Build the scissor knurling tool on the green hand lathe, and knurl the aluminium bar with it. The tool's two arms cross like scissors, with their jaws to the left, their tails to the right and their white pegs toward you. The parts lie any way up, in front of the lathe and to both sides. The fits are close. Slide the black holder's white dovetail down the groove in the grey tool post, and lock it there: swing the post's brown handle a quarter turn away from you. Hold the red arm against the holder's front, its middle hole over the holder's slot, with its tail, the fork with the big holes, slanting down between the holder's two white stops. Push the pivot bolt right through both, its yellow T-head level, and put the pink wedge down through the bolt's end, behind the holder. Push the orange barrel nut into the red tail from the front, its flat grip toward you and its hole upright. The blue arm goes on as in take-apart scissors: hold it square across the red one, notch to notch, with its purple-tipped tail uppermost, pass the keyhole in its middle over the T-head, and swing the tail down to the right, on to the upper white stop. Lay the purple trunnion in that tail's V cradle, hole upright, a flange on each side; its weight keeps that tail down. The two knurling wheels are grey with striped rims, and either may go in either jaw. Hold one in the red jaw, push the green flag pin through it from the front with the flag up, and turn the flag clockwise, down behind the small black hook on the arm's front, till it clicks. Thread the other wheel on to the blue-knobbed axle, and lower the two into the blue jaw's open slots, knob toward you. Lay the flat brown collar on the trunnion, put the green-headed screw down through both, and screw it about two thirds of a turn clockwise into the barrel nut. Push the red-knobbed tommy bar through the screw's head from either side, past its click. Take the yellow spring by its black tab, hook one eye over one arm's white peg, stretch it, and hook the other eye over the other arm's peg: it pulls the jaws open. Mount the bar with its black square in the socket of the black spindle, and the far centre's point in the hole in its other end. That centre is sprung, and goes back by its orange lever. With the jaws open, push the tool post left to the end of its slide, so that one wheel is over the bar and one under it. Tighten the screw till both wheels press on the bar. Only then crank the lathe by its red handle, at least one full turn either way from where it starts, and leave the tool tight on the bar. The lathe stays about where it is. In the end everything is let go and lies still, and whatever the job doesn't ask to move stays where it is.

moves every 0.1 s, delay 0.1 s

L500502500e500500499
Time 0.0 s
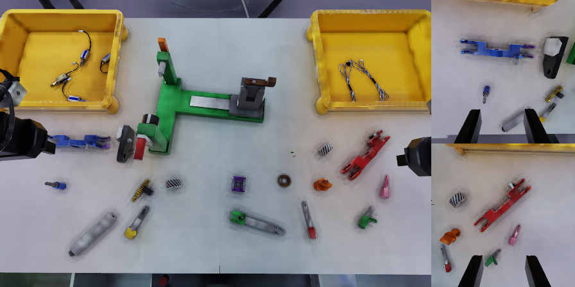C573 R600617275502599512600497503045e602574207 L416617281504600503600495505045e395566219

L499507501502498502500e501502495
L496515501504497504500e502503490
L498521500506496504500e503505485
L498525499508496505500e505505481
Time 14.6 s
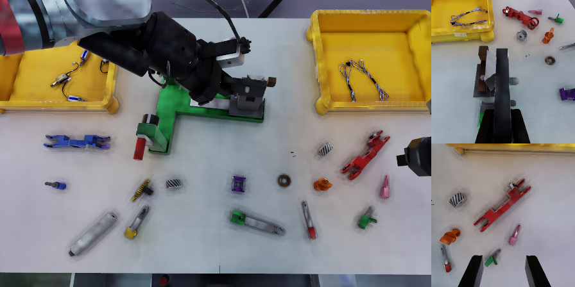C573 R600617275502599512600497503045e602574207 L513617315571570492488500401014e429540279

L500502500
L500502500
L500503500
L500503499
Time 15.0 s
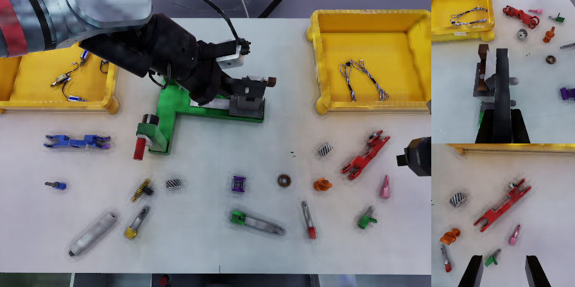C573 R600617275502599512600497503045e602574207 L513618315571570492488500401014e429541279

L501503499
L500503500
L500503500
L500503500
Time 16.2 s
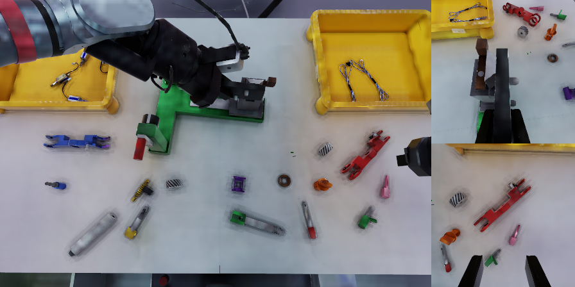C573 R600617275502599512600497503045e602574207 L513621315571570492488500401014e431543278

L500503500
L500503499
L500503499
L500503500
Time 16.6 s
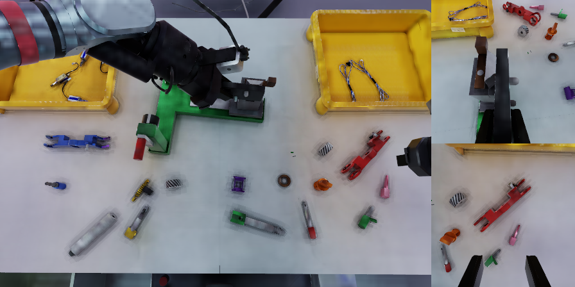C573 R600617275502599512600497503045e602574207 L513621315571570492488500401014e431544278

L500503500
L500503499
L500503499
L500504500
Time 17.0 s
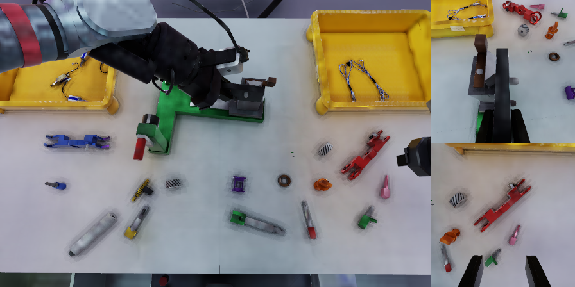C573 R600617275502599512600497503045e602574207 L513623315571570492488500401014e431545278

L500504499
L500503499
L500503500
L500503499
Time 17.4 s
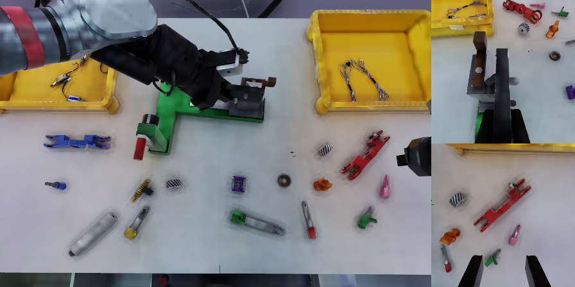C573 R600617275502599512600497503045e602574207 L513624315571570492488500401014e432545278

L500503499
L500503499
L500503499
L499503499
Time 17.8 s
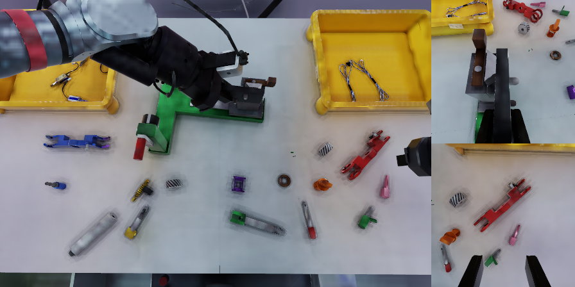C573 R600617275502599512600497503045e602574207 L513625315571570492488500401014e432546278

L499504499
L500504499
L500504499
L499503499
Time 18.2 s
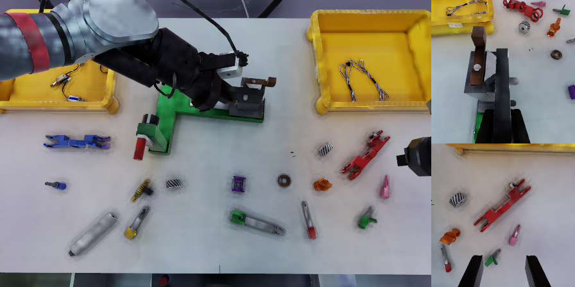C573 R600617275502599512600497503045e602574207 L513626315571570492488500401014e433547278

L499503499
L499504499
L500504499
L500504499
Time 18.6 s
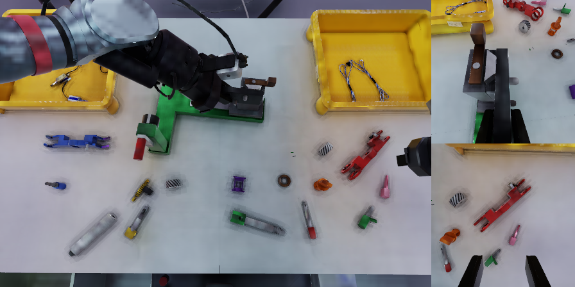C573 R600617275502599512600497503045e602574207 L513627315571570492488500401014e433548277

L499504499
L499503499
L499503499
L499504499
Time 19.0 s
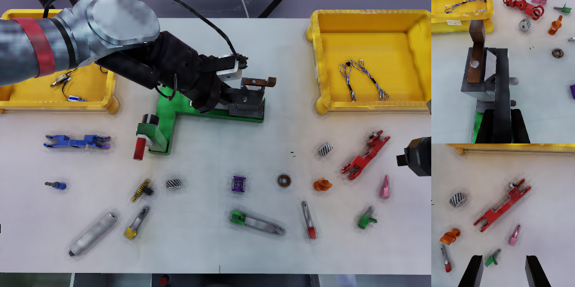C573 R600617275502599512600497503045e602574207 L513627315571570492488501401014e434548277

L499504499
L499504499
L499504499
L499504499
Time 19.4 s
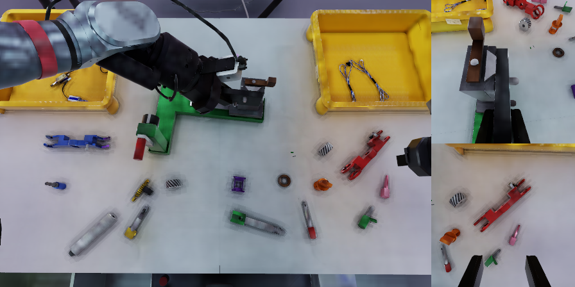C573 R600617275502599512600497503045e602574207 L513628315571569492488500401014e434549277

L499504499
L499505499
L499505499
L499505499
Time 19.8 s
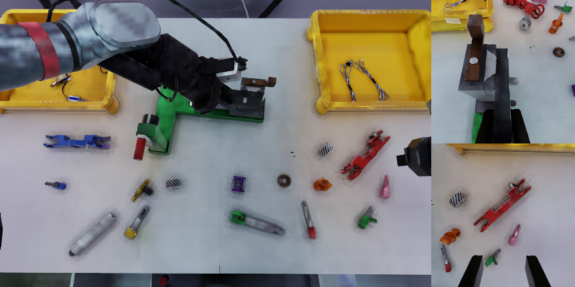C573 R600617275502599512600497503045e602574207 L513629315572569491488500401014e435549277

L499506499
L500500500
hold
hold
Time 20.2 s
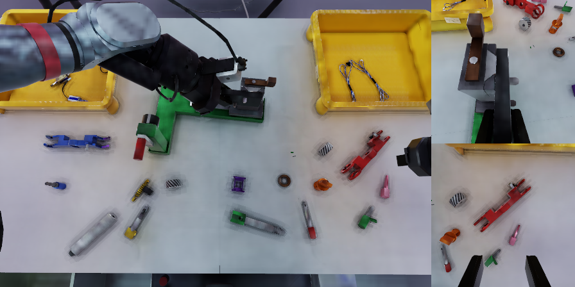C573 R600617275502599512600497503045e602574207 L513629315572569491488500401014e435550277

hold
hold
L500501500500500500516
L500501500500500500516
L500501500500500500512
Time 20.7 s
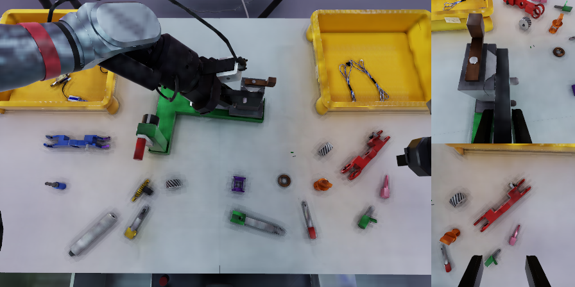C573 R600617275502599512600497503045e602574207 L513629315571569491488500401022e435549277

hold
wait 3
L493477501
L486455501
L488466505
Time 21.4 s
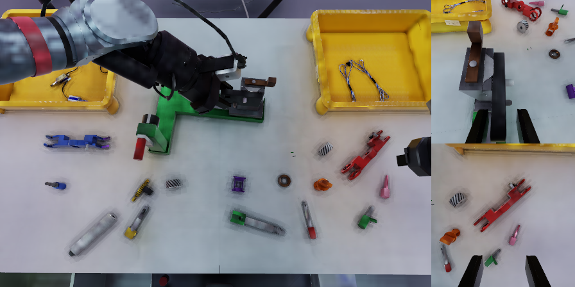C573 R600617275502599512600497503045e602574207 L512623315572569491488499401028e432547277

L495490502
L500500497
hold
hold
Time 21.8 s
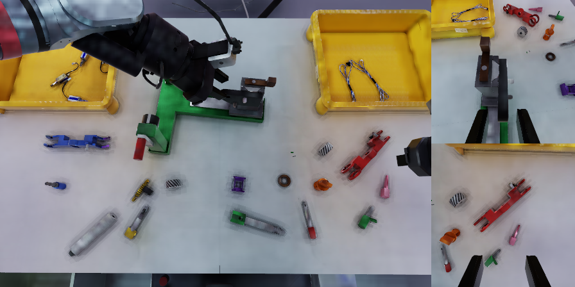C573 R600617275502599512600497503045e602574207 L510618315572569491488500401028e428541278

hold
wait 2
L492496505e496499499
L470486515e486495497
L445475526e475489494
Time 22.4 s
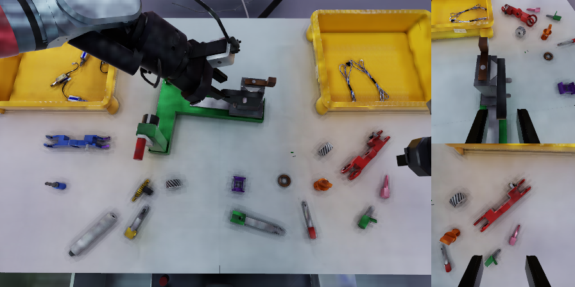C573 R600617275502599512600497503045e602574207 L505615317571569490486499401028e425540277

L431468528e470486491
L435467521e473487490
L455477513e482491493
L481491506e493496497
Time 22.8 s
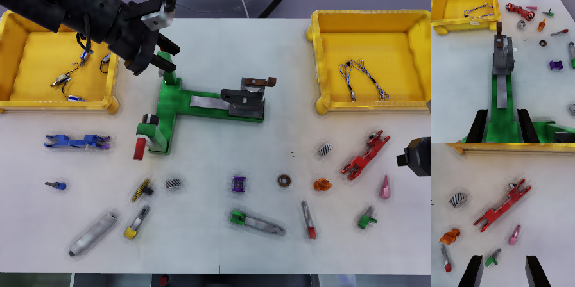C573 R600617275502599512600497503045e602574207 L483604325571569491487500401028e416536275

L496499501
hold
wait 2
R496500504500499501500e500500503
R484500515502496502500e500501511
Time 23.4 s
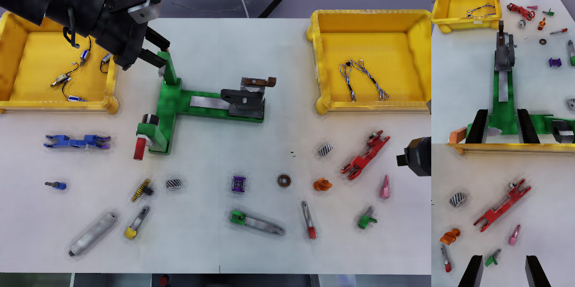C573 R600617275502599512600497503045e602575208 L480603325571569491488500401028e415535274

R468500529504491504500e501501522
R453499539505487506500e501500533
R442496544505484507500e500497542
R435493545505482506500e499494548
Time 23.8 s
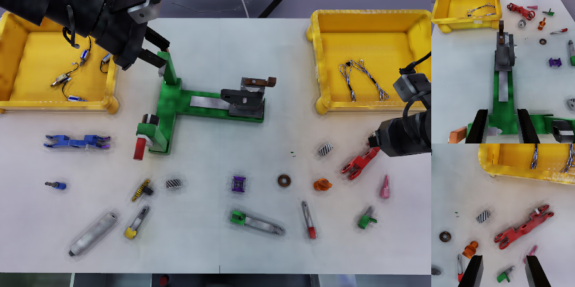C573 R584617288493598517598504517045e602574218 L480603325571569491488500401028e415535274

R432491542505481505500e497490551
R433490536505481503500e496485551
R439490529504483501500e496480550
R447491523503485500500e495477547
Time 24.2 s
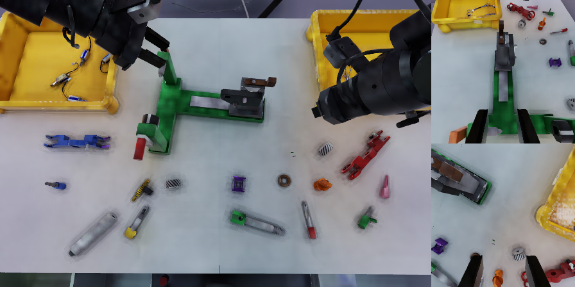C573 R556614303482596520590508543045e601570238 L480603325571569491488500401028e415535274

R458493520503487498500e494475542
R469494516503489496500e494474537
R479495514502492495500e495474531
R487497512502494496500e495477524
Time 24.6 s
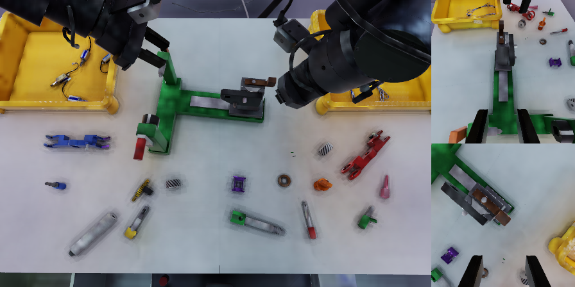C573 R540611311481596520581504558045e599560254 L480603325571569491488500401028e415535274

R492498509502496497500e497483516
R497499505e498490510
R499499503e499495504
hold
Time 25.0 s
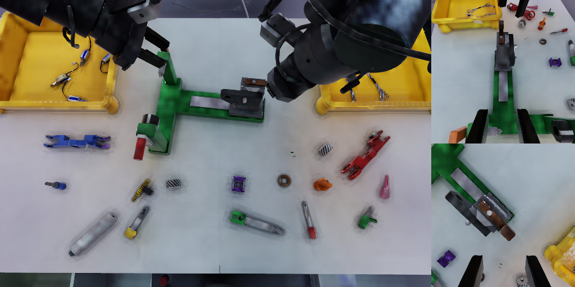C573 R537611314483596521578500562045e598554260 L480603325571569491488500401028e415535274

hold
hold
hold
R499502499500500499460
R498504497500500499460
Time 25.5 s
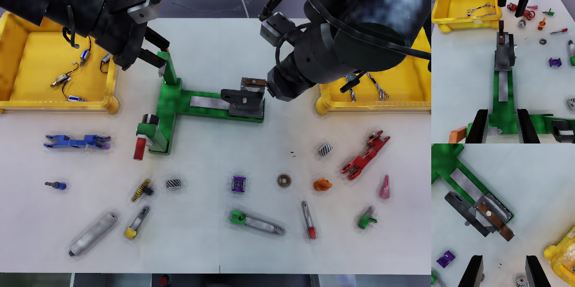C573 R537611314484596521578500562038e597553261 L480603325571569491488500401028e415535274

R498505498500500500470
R499505499500500500489
R500508499
R500510499
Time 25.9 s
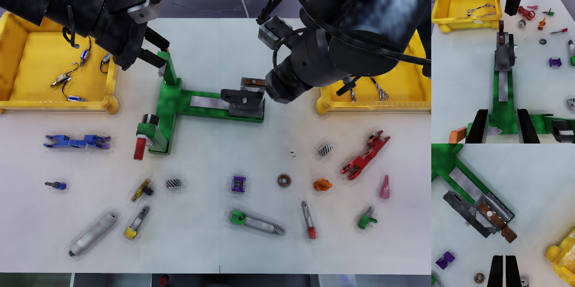C573 R536613313484596521579499562000e597554260 L480603325571569491488500401028e415535274

R500512499
R500513499
R501508503
R502503508
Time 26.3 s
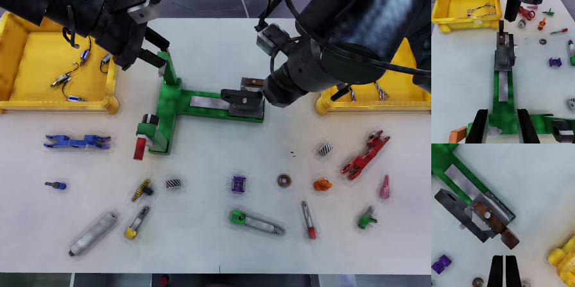C573 R536617314485597521579499562000e596556260 L480603325571569491488500401028e415535274

R501500511
R499499511
R497499511
R496499511
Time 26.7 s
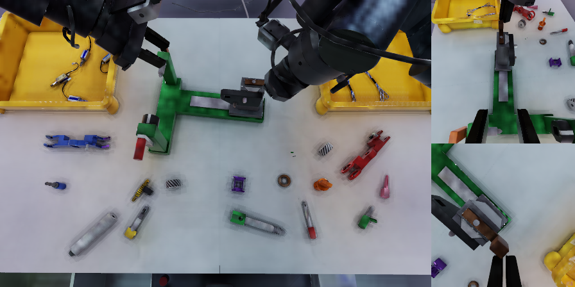C573 R537618318485597520579499562000e595555261 L480603325571569491488500401028e415535274

R495499507
R495499506
R495500507
R494499506
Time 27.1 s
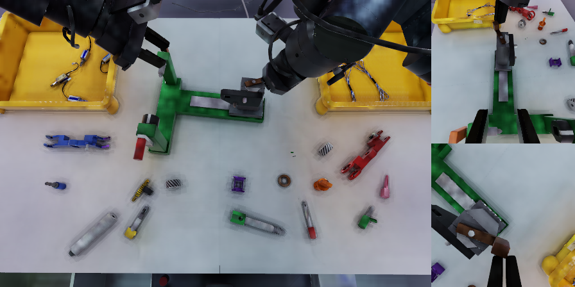C573 R536617321485597521579499562000e592555263 L480603325571569491488500401028e415535274

R495499504
R495500504
R495500504
R495499504
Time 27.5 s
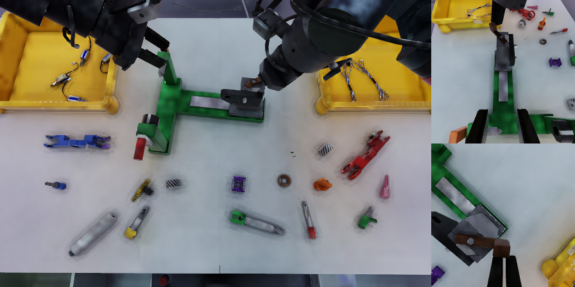C573 R535617323485597521579499562000e591555264 L480603325571569491488500401028e415535274

R495499504
R497500502
R497500501
R496500502
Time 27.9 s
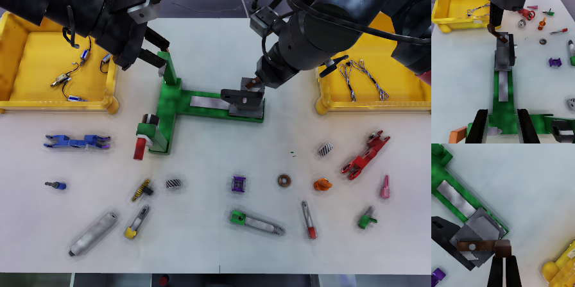C573 R534617324485597520579500562000e589555265 L480603325571569491488500401028e415535274

R496500503
R496499502
R496499502
R496500502
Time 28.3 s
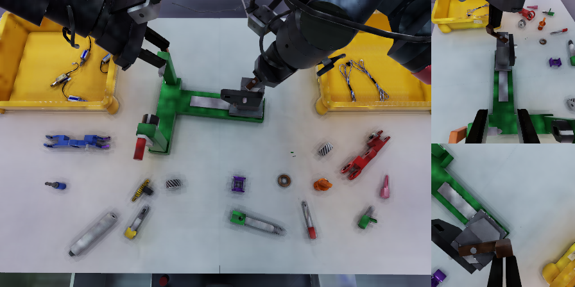C573 R532617325484597520579500562000e588555266 L480603325571569491488500401028e415535274

R498500501
R498500501
R497499502
R496499502
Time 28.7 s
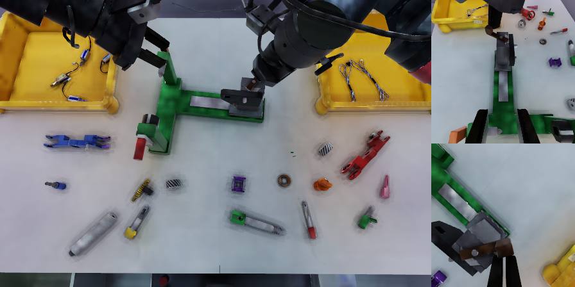C573 R532617325484597520579500562000e587555266 L480603325571569491488500401028e415535274

R496499501
R497500501
R497500501
R497500501
